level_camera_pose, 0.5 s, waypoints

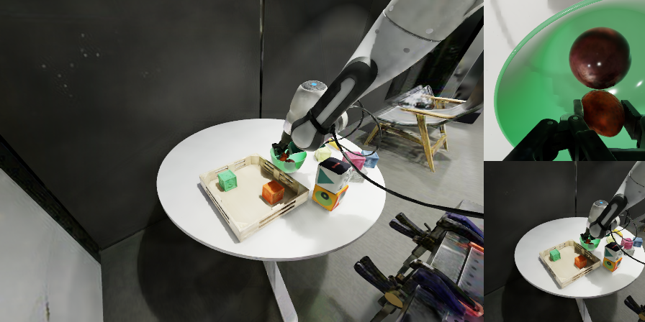R 169 434 658, -10 94 33, -96 0 -29, 43. Camera 476, -2 57 82, 100 4 0
R542609414490594533404500471043

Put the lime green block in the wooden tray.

R545592414491595531404500472054
